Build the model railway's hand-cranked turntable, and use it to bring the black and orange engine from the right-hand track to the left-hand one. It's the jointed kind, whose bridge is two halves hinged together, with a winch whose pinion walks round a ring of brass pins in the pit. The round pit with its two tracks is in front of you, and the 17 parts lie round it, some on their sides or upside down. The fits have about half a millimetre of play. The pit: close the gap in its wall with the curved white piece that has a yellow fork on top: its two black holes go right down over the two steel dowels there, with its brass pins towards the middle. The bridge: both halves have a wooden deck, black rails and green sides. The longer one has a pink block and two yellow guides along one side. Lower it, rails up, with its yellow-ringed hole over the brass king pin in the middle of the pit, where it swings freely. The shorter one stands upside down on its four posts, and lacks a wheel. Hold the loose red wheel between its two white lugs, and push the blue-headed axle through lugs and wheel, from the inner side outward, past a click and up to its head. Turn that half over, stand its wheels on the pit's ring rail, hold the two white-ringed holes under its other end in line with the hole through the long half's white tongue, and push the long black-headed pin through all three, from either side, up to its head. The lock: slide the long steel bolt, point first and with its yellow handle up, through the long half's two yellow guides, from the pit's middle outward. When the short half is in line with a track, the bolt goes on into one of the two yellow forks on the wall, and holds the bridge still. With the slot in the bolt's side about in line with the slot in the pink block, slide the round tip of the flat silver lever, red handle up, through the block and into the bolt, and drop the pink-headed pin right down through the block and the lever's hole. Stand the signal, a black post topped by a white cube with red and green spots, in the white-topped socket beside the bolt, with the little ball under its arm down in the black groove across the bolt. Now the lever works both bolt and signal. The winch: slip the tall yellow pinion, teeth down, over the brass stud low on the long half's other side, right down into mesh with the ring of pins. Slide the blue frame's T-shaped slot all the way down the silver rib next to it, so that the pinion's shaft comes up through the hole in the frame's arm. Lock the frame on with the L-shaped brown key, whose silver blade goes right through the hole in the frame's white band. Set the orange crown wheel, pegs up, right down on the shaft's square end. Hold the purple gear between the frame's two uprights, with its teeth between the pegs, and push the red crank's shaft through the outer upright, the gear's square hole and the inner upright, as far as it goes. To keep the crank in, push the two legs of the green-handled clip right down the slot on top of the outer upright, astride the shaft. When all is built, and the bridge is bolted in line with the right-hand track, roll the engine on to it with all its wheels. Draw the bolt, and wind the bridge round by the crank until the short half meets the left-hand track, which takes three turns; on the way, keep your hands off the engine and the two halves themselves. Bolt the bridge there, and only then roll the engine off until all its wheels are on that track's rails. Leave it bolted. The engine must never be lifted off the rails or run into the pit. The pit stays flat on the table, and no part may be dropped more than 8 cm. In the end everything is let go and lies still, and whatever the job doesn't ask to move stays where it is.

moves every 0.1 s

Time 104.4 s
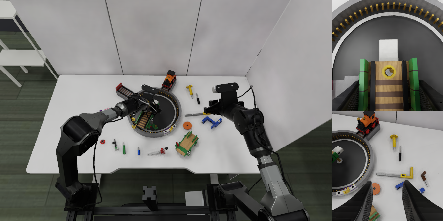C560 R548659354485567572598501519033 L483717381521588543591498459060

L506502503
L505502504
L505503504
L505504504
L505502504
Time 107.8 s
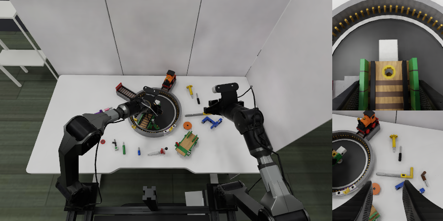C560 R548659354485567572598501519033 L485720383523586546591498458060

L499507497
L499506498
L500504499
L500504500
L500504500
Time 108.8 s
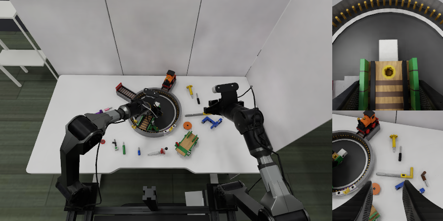C560 R548659354485567572598501519033 L484723382522587545591499458060

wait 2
L499503501
L500506501
L500506501
L500507501
L500507501
L500505501
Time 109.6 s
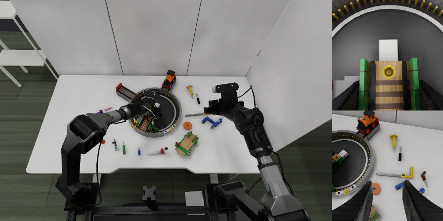C560 R548659354485567572598501519033 L484726382522587545591499458060

L500505501
L500506501
L500505501
L500504501
hold
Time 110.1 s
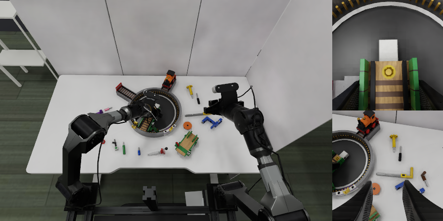C560 R548659354485567572598501519033 L484728382522587545591499458060

hold
hold
hold
hold
L500500500499500500514
L500500501499500500514
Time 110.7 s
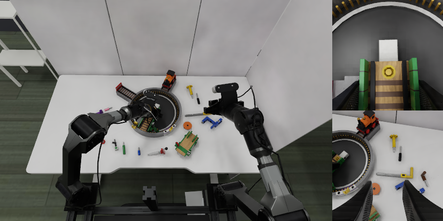C560 R548659354485567572598501519033 L484728382522587545591499458066

L500500501500500500512
hold
L498502499
L498502499
L498502499
L498502499
L498502499
L498502499
L498501499
L499502499
L499501498
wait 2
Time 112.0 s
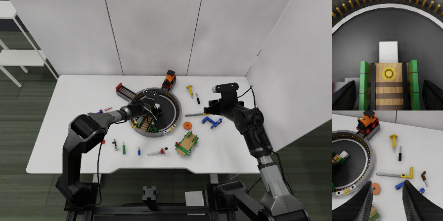C560 R548659354485567572598501519033 L484728382522586545591499458072

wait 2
R501508505496505504493 L499490496
R501516510491510507493 L497480493
R502521513488513509500 L492468490
R502524513487513509500 L488459488
R503522511488511508500 L487460489501500499500
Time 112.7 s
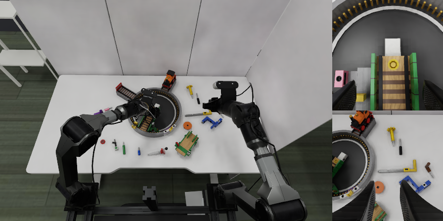C560 R549664357487573567599511507027 L481719379521587545591499459072

R502520510489511508500 L481463490
R502520510489511508500 L474466492501498500500
R501521510489512508500 L470467492
R502522511489512508500 L467466492501497499500
R502522511489512507500 L467466491501498499500
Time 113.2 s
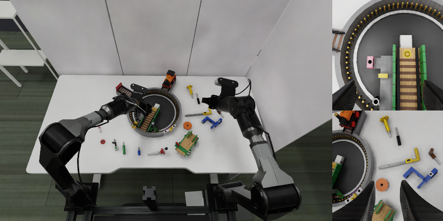C560 R550671361489580559597521489027 L471706376520586546592499462072

R502522510489512507500 L468467490502498499500
R502522510488512507500 L468467490502498498500
R502522509488513507500 L469468489503498498500
R502522509489513507500 L469468488503498498500
R502522509489513507500 L469468488503498498500
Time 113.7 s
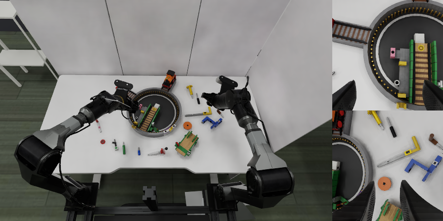C560 R551678366491586549592527471027 L457693372520585549594498466072

R502522509489513506500 L468468487504498498500
R501522509489513506500 L469468486504498498500
R502523508489513506500 L469469485504497497500
R502523508489514506500 L469469485505497497500
R502524508489514506500 L469470485505497497500
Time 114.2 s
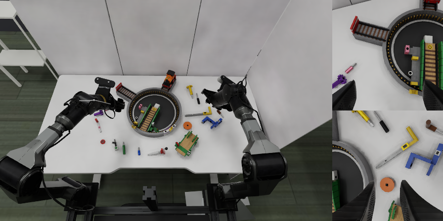C560 R551685370492591540583529452027 L444681367520581554595496470072

R502525508488514506500 L470469484506497498500
R503526508488515506500 L470469483506497498500
R503523507489513505500 L475474485505497498500
R503525507488515505500 L478477487505498499500
R503528509487518506500 L479479487505498499500
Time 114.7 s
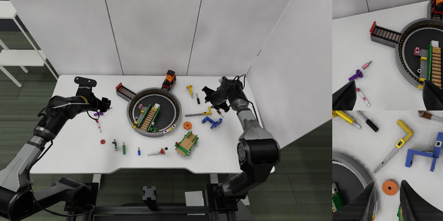C560 R553694374492595529570526433027 L433671361519577561597496475072

R503532510486520506500 L482481488505498499500
R503534510485521506500 L485483489505498499500
R504535509485521506500 L491489494503499499500
R504535508486521505500 L496493497
R504535508486522505500 L500496499
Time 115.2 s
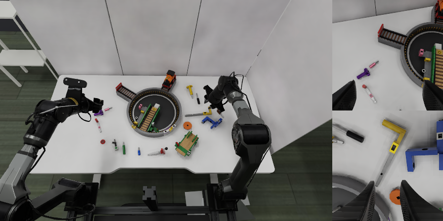C560 R554706380491598516546518413027 L428667358518575564597496478072

R503535508486522505500 L501496499
R504535507485522505500 L500495500
R504533506486521504500 L500495500
R502525502489515503500 L501496500
R501522501491512502500 L501497500
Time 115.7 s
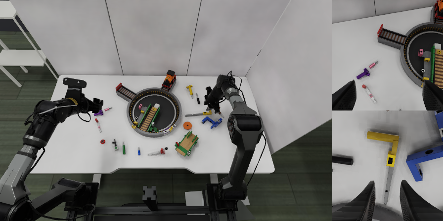C560 R556717384488599504521507402027 L428666358518575564597495478072

R500520500493510501500 L500497500
R501519500493509501500 L500498501
R501518499494508501500
R501514498495506501500
R500512497496504501500
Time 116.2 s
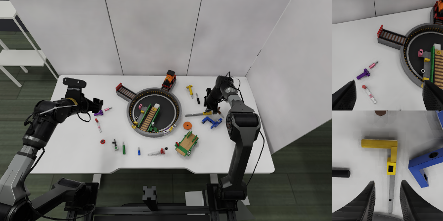C560 R556723385488599500512502401027 L428666358518574564597495477072

R499512497497502501500
R499513497497502501500
R499514497
R499513497
R499511497
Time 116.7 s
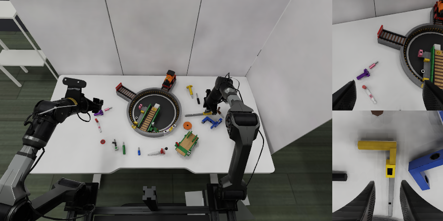C560 R556725385487599499511500401027 L428666358518574564597495477072

R499509496
R499508496
R499508496
R500507496
R500505496
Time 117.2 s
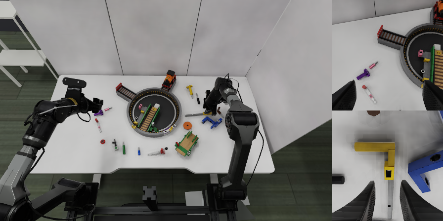C560 R556726384487599498510499401027 L428666358518574564597495477072

R500503498
hold
hold
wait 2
R499506500
R499511500
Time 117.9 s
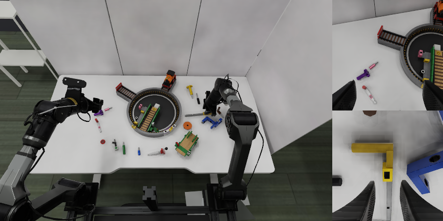C560 R556728384487599497510499400027 L428665358518574564597495477072

R498514500
R499510500
R498508500
R498507500
R498508500
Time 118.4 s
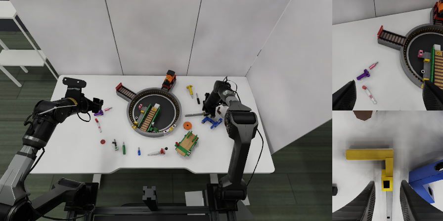C560 R556732384487599497509498400027 L428665358518574564597495477072

R498509500
R498506500
R498505500
R498504500
R498503500
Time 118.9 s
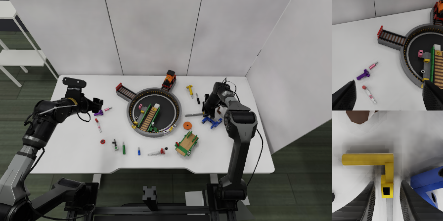C560 R556734384487599497508498400027 L428665358518574564597495477072

R498502500
R498501500
hold
hold
hold
R499500500500499500473
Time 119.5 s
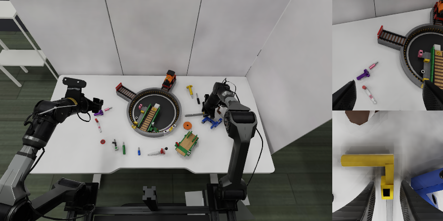C560 R556735384487599497509498400021 L428665358518574564597495477072

R499499500500499500473
R500500500500500500487
R500500500500500500488
R499500500500500500488
R499500500500500500488
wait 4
R500489500 L507504508501500499460
R500479500 L513508516503499497460
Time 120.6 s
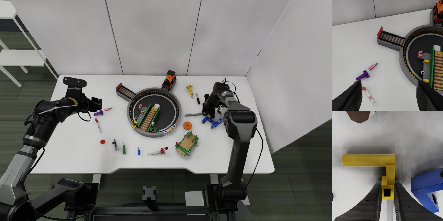C560 R555735384487599497509498400013 L429665359519573565597495477049

R493473502503497502490 L521514525503498495468
R487468505506494504490 L525519529503498495488
R483467508508492506490 L526521529503498495500
R479471508508490507490 L527522528503498494500
R478474508508488507490 L528522528504499493500
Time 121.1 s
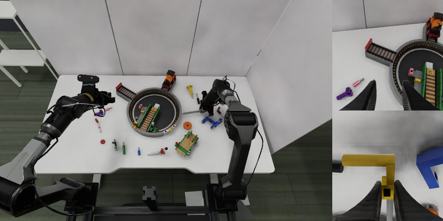C560 R550728385481598501517504402013 L439672371524568570597487480028

R476476508508488507490 L530522528504499493500
R483480507507491506490 L521516519503499495500
R482480507507491506490 L522516518502500495500
R481480508508490507490 L525518520502500494500
R477479510509489507490 L530522523502501492500
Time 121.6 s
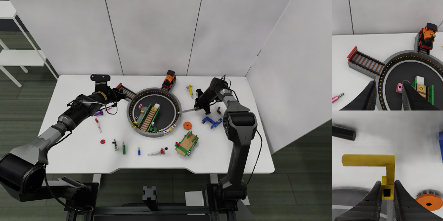C560 R542724387472596504530513405013 L449679380529563572596478481028

R482480509508492506490 L523516517502501494500
R482480510508492506490 L524514517503501493500
R481480510509491506490 L528515518503501491500
R477480511510489507490 L533518522503502489500
R482482509509492506490 L526513516502502492500
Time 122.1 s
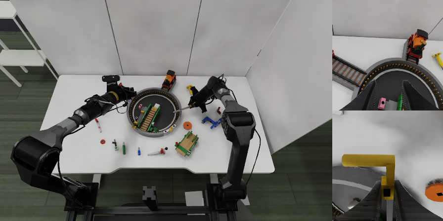C560 R535721388464593507540522411013 L460686388536557574592467480028

R481482509509492506490 L527513515502503492500
R480483509509491506490 L530515516502503490500
R477482511510490507490 L535519518501503487500
R482484510509492506490 L527514513500502490500
R481485511509492506490 L528514512500503489500
